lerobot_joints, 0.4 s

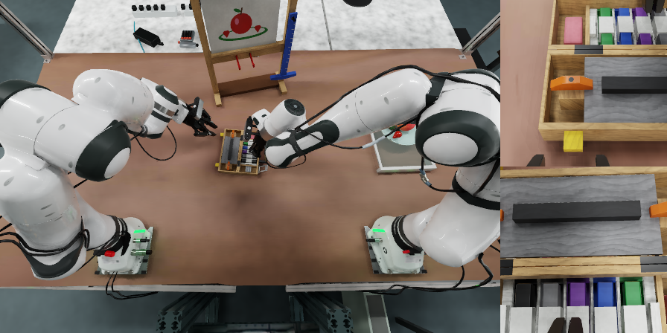R joints 34 32 21 -122 14 171 -47, 359 21 50, 3 39 -92, 100 -9 -1, 5. L joints 113 -31 -136 -128 -88 125 137, 460 197 57, -6 -64 -77, -100 10 0, 37. Camera -58 18 928, 36 1 -93, 0 -100 -1
{"right_j1.pos": 33.8, "right_j2.pos": 31.6, "right_j3.pos": 21.5, "right_j4.pos": -121.7, "right_j5.pos": 14.1, "right_j6.pos": 170.6, "right_j7.pos": -46.8, "right_grip.pos": 6, "left_j1.pos": 112.8, "left_j2.pos": -31.2, "left_j3.pos": -136.3, "left_j4.pos": -128.3, "left_j5.pos": -88.2, "left_j6.pos": 124.6, "left_j7.pos": 137.0, "left_grip.pos": 41}

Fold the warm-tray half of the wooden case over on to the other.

{"right_j1.pos": 34.9, "right_j2.pos": 35.7, "right_j3.pos": 20.7, "right_j4.pos": -118.7, "right_j5.pos": 13.4, "right_j6.pos": 172.8, "right_j7.pos": -46.7, "right_grip.pos": 7, "left_j1.pos": 112.8, "left_j2.pos": -31.2, "left_j3.pos": -136.3, "left_j4.pos": -128.3, "left_j5.pos": -88.2, "left_j6.pos": 124.6, "left_j7.pos": 137.0, "left_grip.pos": 40}
